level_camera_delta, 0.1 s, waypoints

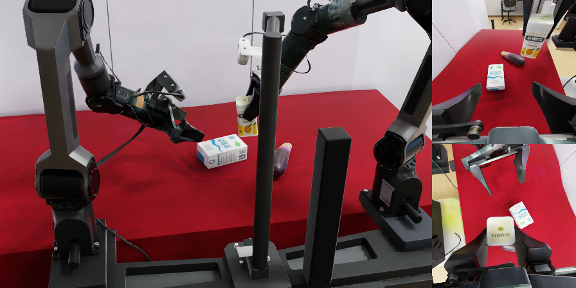R 72 524 1068, -53 85 0, -2 -1 100, 40. L -58 573 1089, 78 52 35, 40 3 -92, 99. Camera 711, 0 50 87, 100 0 0

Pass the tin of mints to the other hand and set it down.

R529501512504517501489 L504534533494494508501
